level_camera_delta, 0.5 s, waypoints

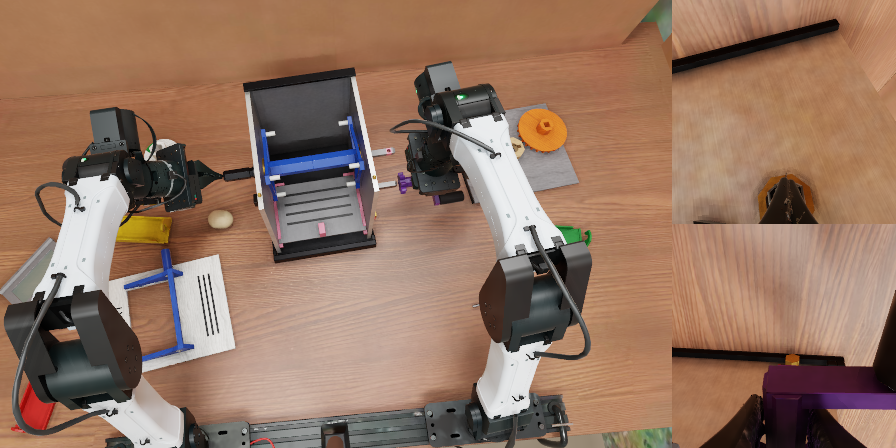R 138 785 361, -13 99 5, 16 7 -98, 17. L -218 783 367, 59 72 36, -16 -33 93, 0. Camera 947, -1 94 34, 100 1 0

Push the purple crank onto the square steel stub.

R492500499500500501483 L500500500500500500500
